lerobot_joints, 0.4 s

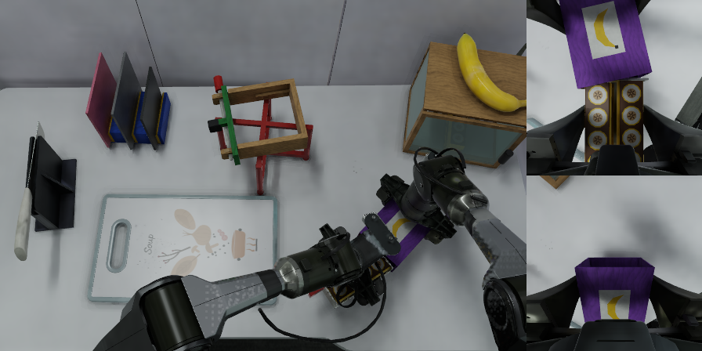R joints 12 106 -64 -5 51 58, 335 -253 77, 5 -4 -100, -69 -73 -1, 90. L joints -63 126 -97 9 45 -11, 241 -148 72, 21 -26 -94, -84 -55 -3, 83. Camera 5 4 999, 41 2 -91, 2 -100 -2
{"right_j1.pos": 12.1, "right_j2.pos": 106.5, "right_j3.pos": -64.3, "right_j4.pos": -5.1, "right_j5.pos": 50.9, "right_j6.pos": 57.9, "right_grip.pos": 91, "left_j1.pos": -63.4, "left_j2.pos": 126.4, "left_j3.pos": -97.3, "left_j4.pos": 8.7, "left_j5.pos": 45.1, "left_j6.pos": -10.6, "left_grip.pos": 83}

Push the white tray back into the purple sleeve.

{"right_j1.pos": 12.0, "right_j2.pos": 106.5, "right_j3.pos": -64.2, "right_j4.pos": -5.3, "right_j5.pos": 50.9, "right_j6.pos": 57.8, "right_grip.pos": 80, "left_j1.pos": -64.1, "left_j2.pos": 128.1, "left_j3.pos": -100.5, "left_j4.pos": 11.2, "left_j5.pos": 47.7, "left_j6.pos": -18.9, "left_grip.pos": 70}
